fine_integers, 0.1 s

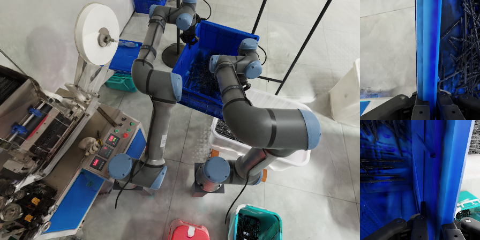R 450 -370 884, -19 -6 -98, -37 -92 13, 11. L 793 -92 910, 0 -6 -100, -37 -93 6, 5. Camera -197 -46 1778, 46 0 -89, 3 -100 2
45046,-37046,88381,29715,-5912,-2613,1137,79322,-9229,90959,30263,-5831,103,534

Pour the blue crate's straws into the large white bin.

45134,-37157,88325,29699,-5913,-2587,37,79415,-9126,90922,30293,-5791,85,7
